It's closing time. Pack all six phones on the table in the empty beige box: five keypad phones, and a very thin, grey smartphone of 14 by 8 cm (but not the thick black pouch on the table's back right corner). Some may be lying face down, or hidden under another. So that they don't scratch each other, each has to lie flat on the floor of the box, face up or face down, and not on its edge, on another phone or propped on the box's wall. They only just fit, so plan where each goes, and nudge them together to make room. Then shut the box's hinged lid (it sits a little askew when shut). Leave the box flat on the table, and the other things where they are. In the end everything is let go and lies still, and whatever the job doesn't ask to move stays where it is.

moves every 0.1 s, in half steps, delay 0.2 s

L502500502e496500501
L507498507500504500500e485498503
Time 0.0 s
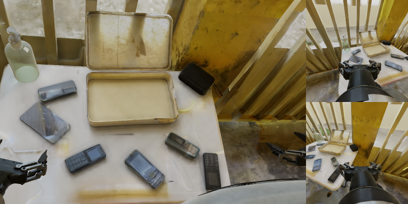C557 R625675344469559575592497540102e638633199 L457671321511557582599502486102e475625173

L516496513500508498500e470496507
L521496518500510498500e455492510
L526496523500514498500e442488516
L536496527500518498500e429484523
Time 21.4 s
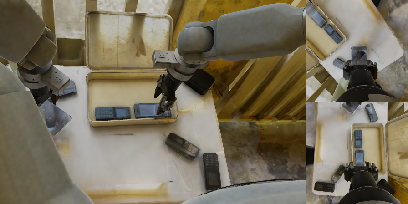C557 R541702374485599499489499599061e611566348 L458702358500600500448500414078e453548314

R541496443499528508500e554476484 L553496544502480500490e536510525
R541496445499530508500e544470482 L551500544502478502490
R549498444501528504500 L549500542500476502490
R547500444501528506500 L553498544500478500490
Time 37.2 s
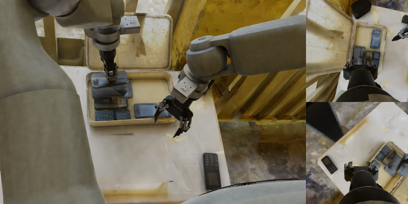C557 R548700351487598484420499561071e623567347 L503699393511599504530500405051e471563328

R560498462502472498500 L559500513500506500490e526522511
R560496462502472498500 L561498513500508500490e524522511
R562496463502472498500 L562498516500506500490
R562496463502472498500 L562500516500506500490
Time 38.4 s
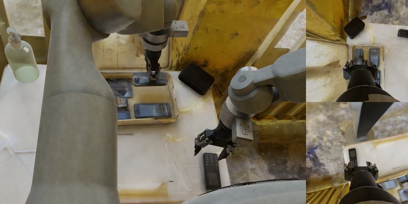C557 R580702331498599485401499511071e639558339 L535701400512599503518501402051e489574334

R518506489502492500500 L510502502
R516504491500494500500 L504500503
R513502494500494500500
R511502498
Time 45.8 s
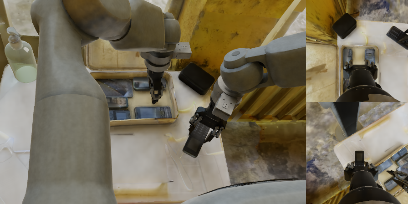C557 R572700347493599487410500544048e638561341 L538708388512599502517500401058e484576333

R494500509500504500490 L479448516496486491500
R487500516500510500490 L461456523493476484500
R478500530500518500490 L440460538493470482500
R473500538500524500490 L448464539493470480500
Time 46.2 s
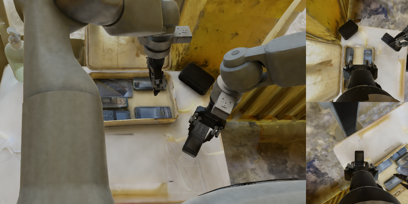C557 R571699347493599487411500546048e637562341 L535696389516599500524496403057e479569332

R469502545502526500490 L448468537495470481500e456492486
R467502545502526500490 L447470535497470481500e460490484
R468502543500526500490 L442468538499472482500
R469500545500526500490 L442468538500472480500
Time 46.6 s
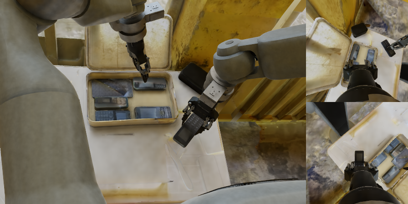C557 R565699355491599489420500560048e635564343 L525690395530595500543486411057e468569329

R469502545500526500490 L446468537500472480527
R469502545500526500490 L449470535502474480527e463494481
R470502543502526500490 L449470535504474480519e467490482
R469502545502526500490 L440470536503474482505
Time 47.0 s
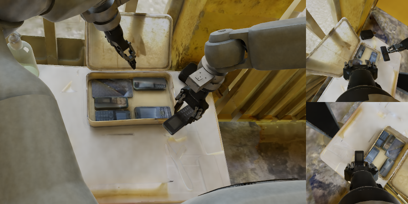C557 R559699363489599490433500575048e631567345 L514684402543590506558478422072e458569324

R468502543500524500490 L438468535505474483500
R467500545500526500490 L445468534506474481500
R467500545502526500490 L449470533508474481500
R469502545502526500490 L447470535509474483500e468496476
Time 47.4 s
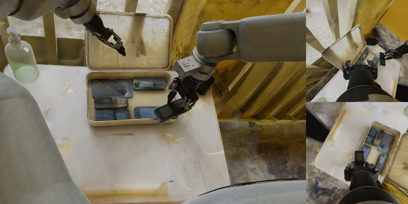C557 R552699371488599492449500586048e626571347 L503678408553583517568471433084e450569320

R469502545500526500490 L447470533509476483500e470494476
R469502545500526500490 L445472532509478485500
R467508545502526500490 L443480532511476486500
R470512541502524500490 L449486531512478488500
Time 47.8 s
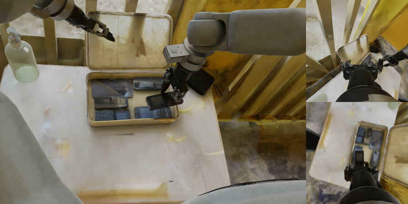C557 R546699379487599495466500594048e621575348 L493673415558575532575465445084e442569314

R481510527500516500490e467500504 L468492516508486491500
R490506521500508500490e471490503 L477496514507490493500
R498504520502506498490 L478494518507488493500
R499502518502506498490 L475498516505488493500
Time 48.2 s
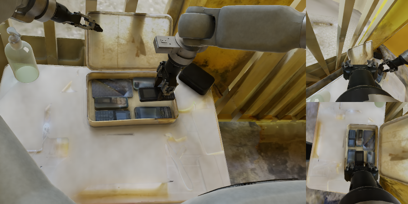C557 R540701385485599496479501598048e616578350 L484671420559568544580462453084e436572310

R496504511502506498490 L481496513507492495500
R495504507 L481496513507494497500
R497502504e486486499 L488496508
Re484480499 L491496506502496498500
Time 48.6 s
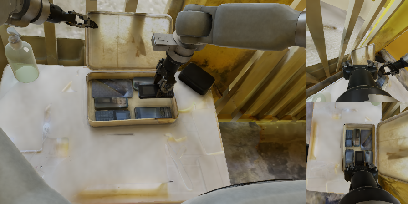C557 R539701388486599498483500599048e613577350 L480671422558564551581461457084e434574308

R506498509 L490494508503496496500
R505500507 L488494508505496497500
R503500505 L486496510505494497500
L486494510504494499500
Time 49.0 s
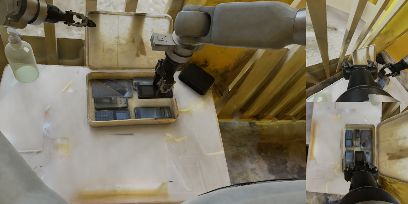C557 R539702388486599498483500599048e611576350 L478671423558562553582460458084e433575307

L493496505e502496502
Re494490499 L499494504
Re494490499 L500496502
L501494504
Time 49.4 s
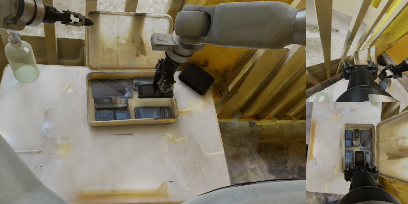C557 R539702388486599498484500599048e611575350 L476671424556561556583460460084e432575306

L501494504
L499496504
L500496502
hold
hold
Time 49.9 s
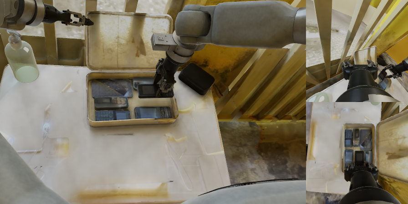C557 R539702388486599498484500599048e610575350 L476670424556561556582460460084e433575307

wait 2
R500506500
R500512498
R500526498
R503536496
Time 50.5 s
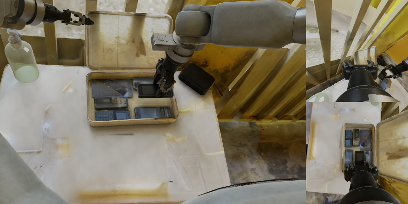C557 R539702388486599498484499599048e610575350 L476670425557561556582461459084e433575307

R503540496
R502540498
R502534498
R502528498
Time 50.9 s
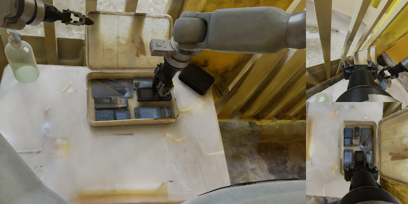C557 R539708388486599498484499599048e609578350 L476670425557561556582461459084e433575307

R502520500e488504500
R502514498e488500500
R504506501500502500514
R503500505500502500505
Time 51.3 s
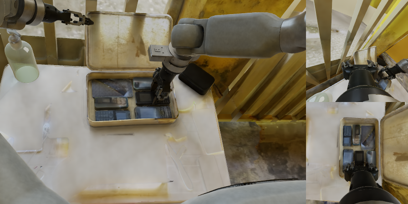C557 R539713387486599498484500599048e607581350 L476670425557561556582461459084e433575306

R504502503
hold
hold
hold
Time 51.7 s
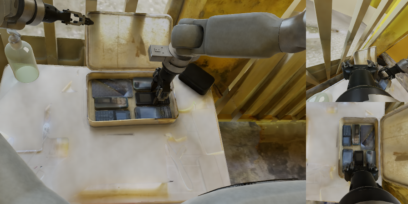C557 R539713388486599498484499599053e607581350 L476670425557561556582461459084e433575306

hold
R500486498
R500470498
R500444502 L504502503
R502426502 L505506505
R500442502 L507506505
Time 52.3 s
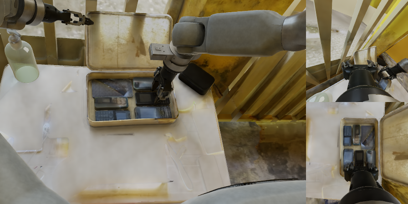C557 R540710387487599498484500599053e608579350 L476670425556561556583461460084e433575307

R513448498502500502529 L510508510
R530446489500500500529 L515510515
R531444496500500500520 L516510513
R540460491500500500526 L517514517
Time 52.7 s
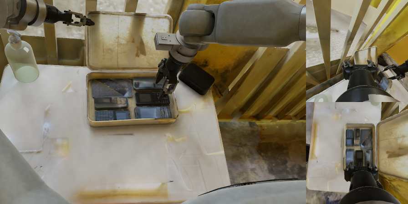C557 R542698387486599498484500599069e612570349 L477672426556561556583461460084e434576308

R556474486500500500522 L520520522
R566486484500500500515e544460482 L528526524e535516533
R564492485e538464483 L526524525e537516533
R566496486 L522526522
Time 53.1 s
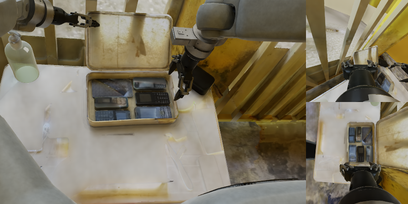C557 R552691385486599498485500599100e621563346 L481676429557561556582460460084e437579312

R566498486 L520524522
R564498485 L519518520
R557498486e534476482 L517512517
R536496491e515476486 L510508512
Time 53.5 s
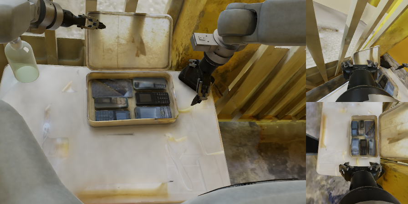C557 R565691382486599498484500599102e629558343 L486681433556561556583461460084e443583317

R532496494 L509506508
R529496495 L509504506
R529498495 L509504504e518496512
R521498496 L508502501e518494512
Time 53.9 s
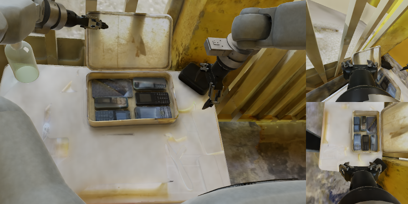C557 R573691380486599498484500599102e634555340 L487683436556561556583461460084e446585319

R517498497 L504502503
R510498500 L501498504
R508496500 L506498503
R508496500e499486496 L506502501
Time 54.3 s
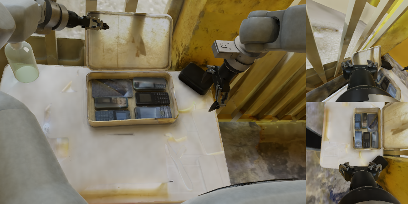C557 R578691379487599497484500599102e637554339 L488683436556561556583461460084e448584320

R510498500e499486496 L506502499
R512498500 L504502501
R511498498 L504500501e513496508
R506496501 L504500501e513494508
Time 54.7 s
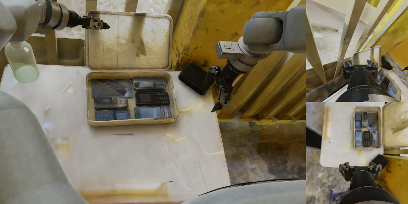C557 R580691378486599498485500599102e637553338 L488683436556561556583461460084e448584320

R502496502
R500496502
hold
hold
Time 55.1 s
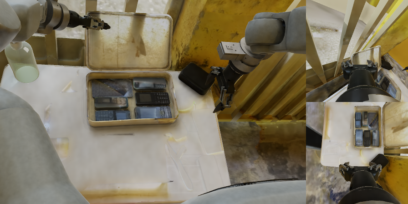C557 R581691378486599498485500599102e638553338 L489683436556561556583461459084e449584321

hold
hold
hold
hold
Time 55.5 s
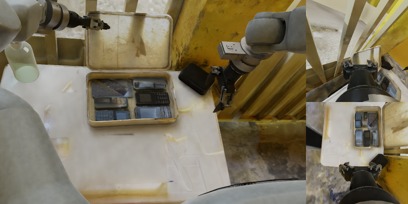C557 R581691378486599498484500599102e638552338 L489684436556561556583460460084e449584321

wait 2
L501494496
L501488492
L498480477506510503496
L497476463512520510500
L496474455518526514491
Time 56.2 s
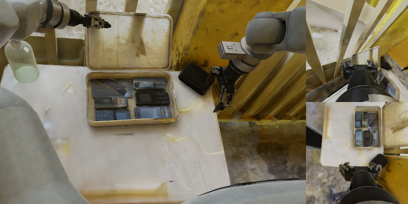C557 R581691378486599498484500599102e638552337 L489681435557560556582462458084e449581320

L501474449520528512493
L502478447520528512489
L502480445520530514492e487462483
L502480443520530514490
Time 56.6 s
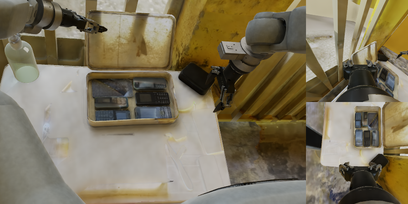C557 R581691378486599498484500599102e638552337 L488675427561558554575477438075e444574317

L503484442520528514493
L505486438520528512491
L506490436522528512494
L506494434524524513493
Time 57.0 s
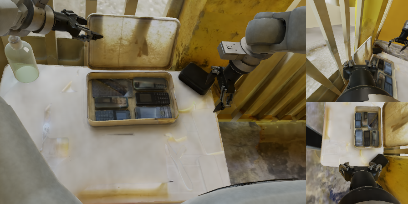C557 R581691378486599498484500599102e638552337 L488670417566557549561496421064e441566313

L507496430524524513500
L512502423524522513500
L512508423524520513500
L512510447511512506500e464502463
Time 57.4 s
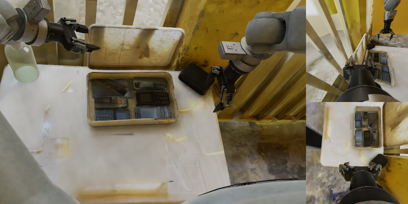C557 R581691378486599498484500599102e638552337 L488668404569555547545519413056e437560307

L509512453511510506500e455514457
L508510447522514510500
L514520435524518511500
L511524441522518510500e463522460
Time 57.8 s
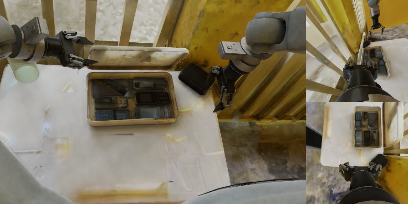C557 R581691378486599498484500599102e638552337 L489670393570554547533535412056e432558300

L506526454521514510500e456534455
L508524469522512510500
L513526472522514510500
L511530476521512510500e477534479
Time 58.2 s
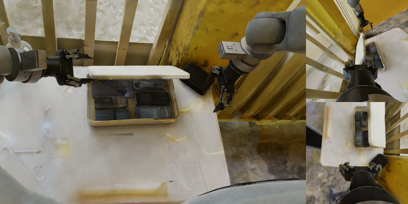C557 R581691378486599498484500599102e638552337 L490675383571552548517552417056e425561294

L509536475519510510500e476542477
L510536478519508508500
L512542478517508509500
L510546478515508509500
